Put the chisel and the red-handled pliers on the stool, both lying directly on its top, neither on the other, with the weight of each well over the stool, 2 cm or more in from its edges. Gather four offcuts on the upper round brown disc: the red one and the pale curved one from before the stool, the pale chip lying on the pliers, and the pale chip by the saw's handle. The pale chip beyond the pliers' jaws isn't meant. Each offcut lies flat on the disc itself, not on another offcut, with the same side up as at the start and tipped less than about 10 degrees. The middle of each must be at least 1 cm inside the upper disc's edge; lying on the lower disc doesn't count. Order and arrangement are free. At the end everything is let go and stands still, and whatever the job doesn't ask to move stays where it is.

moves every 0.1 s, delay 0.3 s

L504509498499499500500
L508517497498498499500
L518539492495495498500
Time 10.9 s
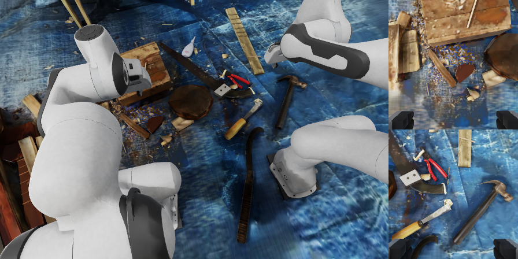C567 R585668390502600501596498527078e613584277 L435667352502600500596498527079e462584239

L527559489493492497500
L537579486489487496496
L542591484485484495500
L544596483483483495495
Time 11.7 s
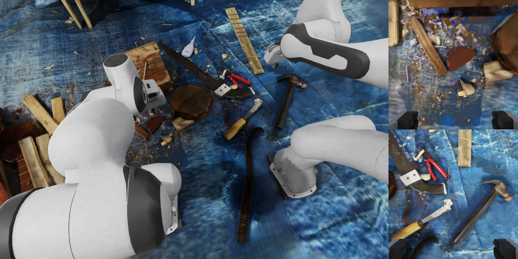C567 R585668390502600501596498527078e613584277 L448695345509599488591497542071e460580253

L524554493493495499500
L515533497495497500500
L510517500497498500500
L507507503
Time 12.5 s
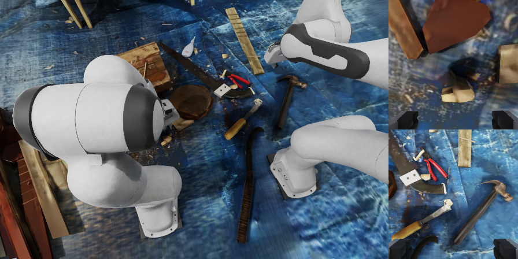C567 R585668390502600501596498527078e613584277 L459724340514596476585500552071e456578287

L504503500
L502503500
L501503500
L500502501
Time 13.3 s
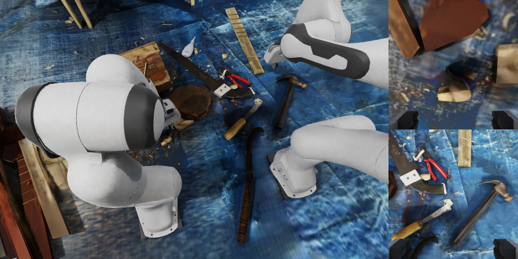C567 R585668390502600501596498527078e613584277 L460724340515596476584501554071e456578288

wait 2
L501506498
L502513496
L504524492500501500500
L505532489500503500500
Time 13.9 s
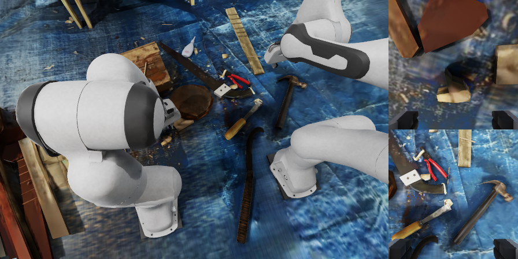C567 R585668390502600501596498527078e613584277 L461724341515596476584501554071e456579289

L504532488500504500500
L502528488499504499500
L501520491499504499500
L500512495500503499500
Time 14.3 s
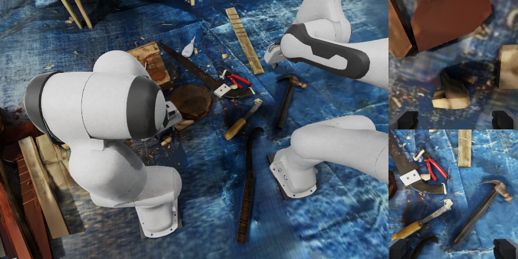C567 R585668390502600501596498527078e613584277 L462730340515596477584501555071e456580295

L499505499501503499500
L499501501501503499500
L499499502501503499500
L499499501501503499500
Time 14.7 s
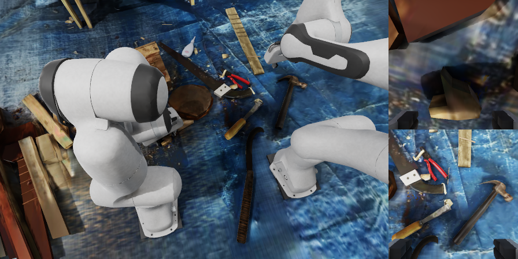C567 R585668390502600501596498527078e613584277 L463736337514596475584502554071e456583303

L499499501501503499500
hold
L499503499
L500506498
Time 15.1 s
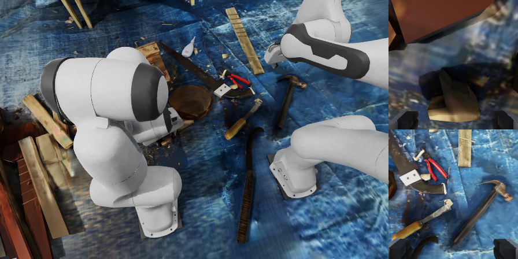C567 R585668390502600501596498527078e613584277 L463736337514596476585501553071e456583304

L500510497
L501513496
L502514495
L502514496
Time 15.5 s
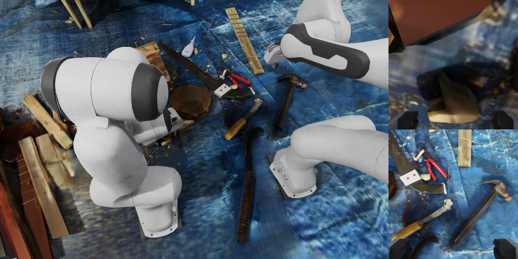C567 R585668390502600501596498527078e613584277 L463737337514596476585500552071e456583305

L501511498
L501509499
L500506500
L500505500
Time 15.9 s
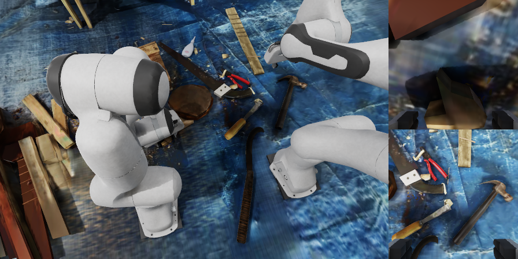C567 R585668390502600501596498527078e613584277 L463740336514596476586501552071e456585308

L499503501
L499503501
L498502501500499499495
L498502501500499499495
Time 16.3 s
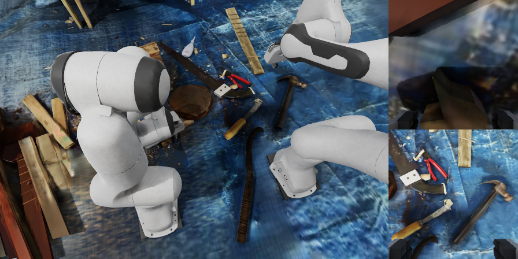C567 R585668390502600501596498527078e613584277 L464741336513596476586501551071e457586311

L498502500499499499494
L499502500499500500494
L500501500500500500495
L501500500500500500494
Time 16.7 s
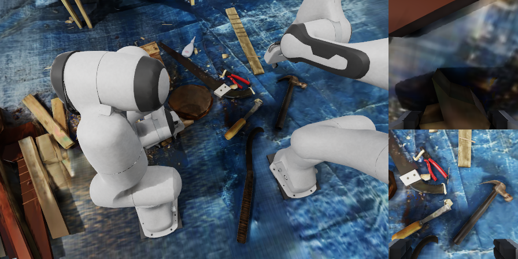C567 R585668390502600501596498527078e613584277 L463742336514596476585500552062e456587311

L501500500500500500494
L500500500500500500495
L500500500500500500495
L500500500500500500507
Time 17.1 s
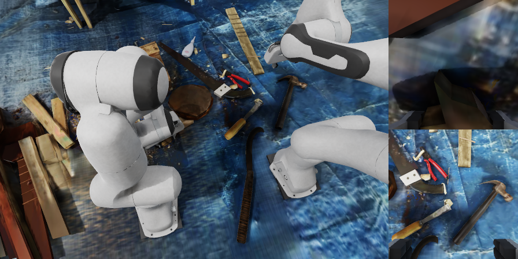C567 R585668390502600501596498527078e613584277 L463742336514596476585500552057e456587312

hold
hold
hold
L500491500
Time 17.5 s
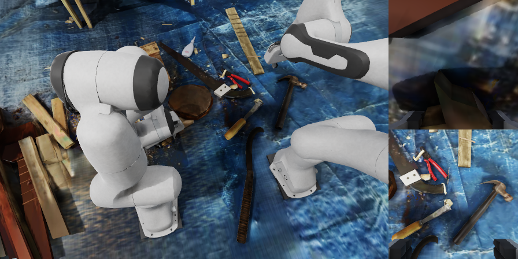C567 R585668390502600501596498527078e613584277 L463742336514596476585500552056e456587311

L500483500
L500462500
L500441501500502500500
L505423516500507501500
L511412528501513502500
L520424546501520502500
L526442560500524503500
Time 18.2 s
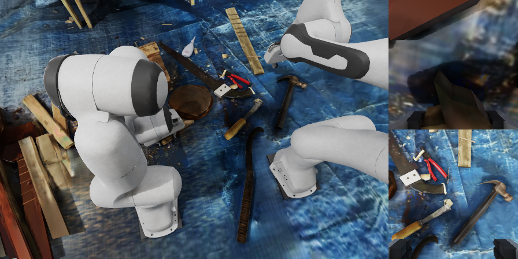C567 R585668390502600501596498527078e613584277 L464736337516595473587500550056e456584305

L532468570498526503500
L536489576496527503500
L534510572494523502500
L530525567493519502500
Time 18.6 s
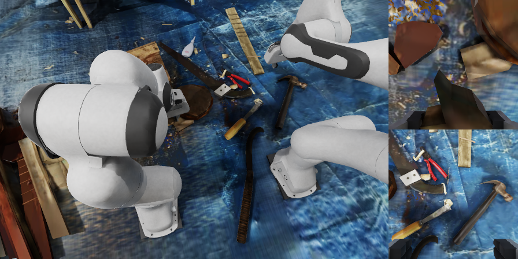C567 R585668390502600501596498527078e613584277 L469715352510596473595499530056e458578288

L519536547494513501500
L510540530495508501500
L502533514496505502500
L498524506499503503500
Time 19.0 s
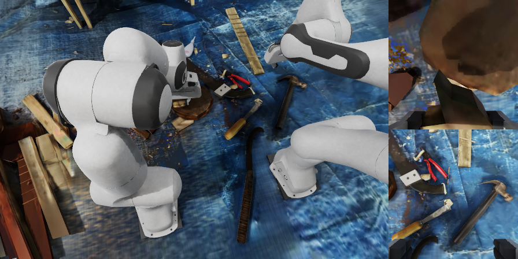C567 R585668390502600501596498527078e613584277 L479714373502596471600500508056e459583303

L496513503500502503500
L495506502501502503500
L494501502502502503500
L494499503502502503500
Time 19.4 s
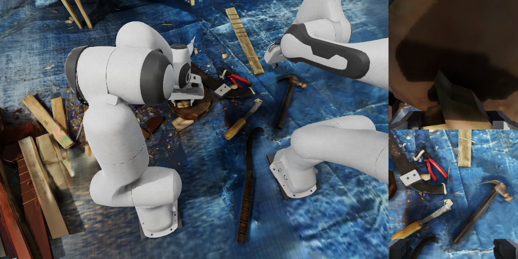C567 R585668390502600501596498527078e613584277 L482727378502594466600499504056e458591318

L494499502501501503500
L494499501501501503500
L494499501501501503500
L494499501501501503500
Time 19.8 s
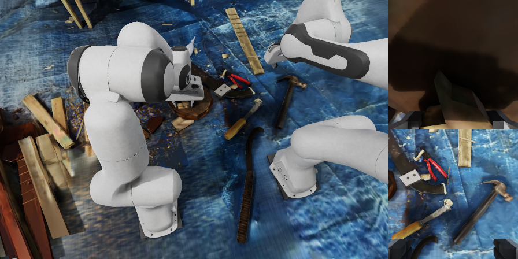C567 R585668390502600501596498527078e613584277 L482729378502594466600499504056e458592319

L494499501501501503500
L494499501501501503500
L494499501501501503521
L495498501501501503521
L498498500500500502513
L501498499
L503497499
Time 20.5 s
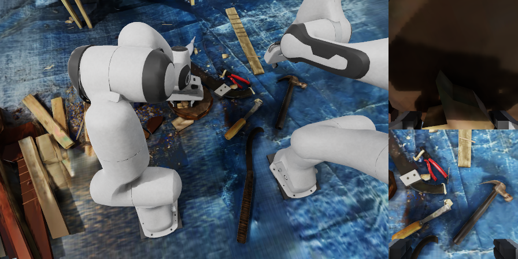C567 R585668390502600501596498527078e613584277 L481729378500594467600500502071e459592319

L502497499
L501497499
L500497500
L500497500
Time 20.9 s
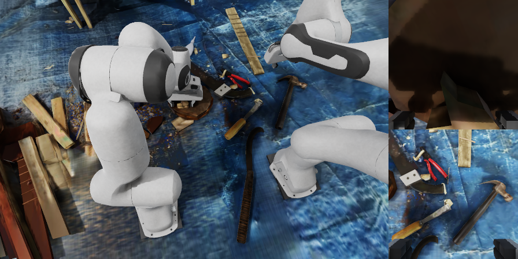C567 R585668390502600501596498527078e613584277 L481729378499594467600501502078e459592319

L500497500
L500498499
L500498499
L500498499
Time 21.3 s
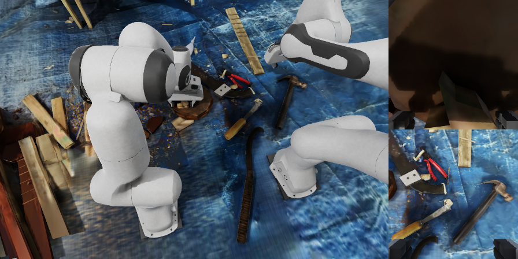C567 R585668390502600501596498527078e613584277 L481729378499594467600502502078e459592319

L500498499
hold
hold
hold
hold
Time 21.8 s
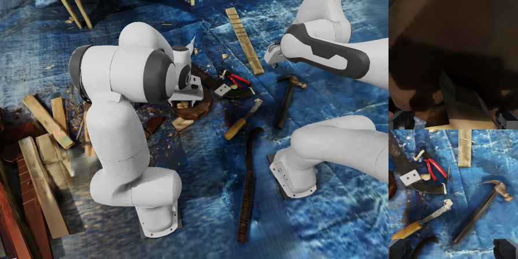C567 R585668390502600501596498527078e613584277 L481729378499594466600502502078e459592319

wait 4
L499491499
L499483499
L495463497502502500500
L491446495503503499500
L467450481509512497500
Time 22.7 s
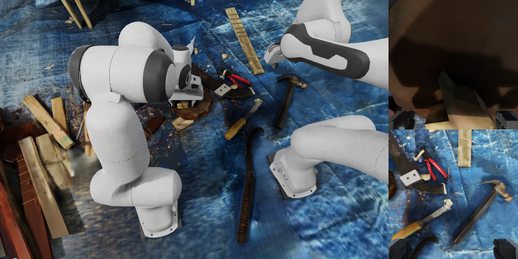C567 R585668390502600501596498527078e613584277 L481728378499594466600502502078e459591318

L444460467514521495500
L426486454518529493500
L417507447521533493500
L425524449520531494500
